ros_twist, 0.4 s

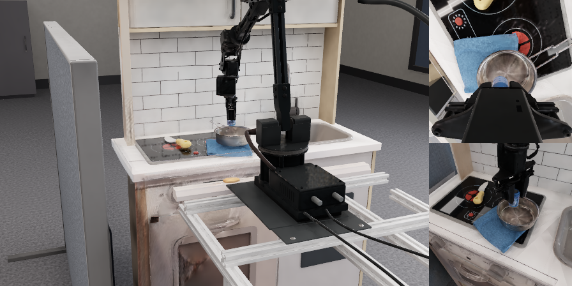R 303 -12 150, -2 0 -100, 92 -38 -2, 21. Camera -810 433 454, 90 -32 -30, -34 -94 0

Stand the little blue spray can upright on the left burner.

twist: {linear: {x: 0.001, y: 0.006, z: 0.000}, angular: {x: 0.01, y: 0.01, z: 0.01}}
gripper: {position: 0.009}
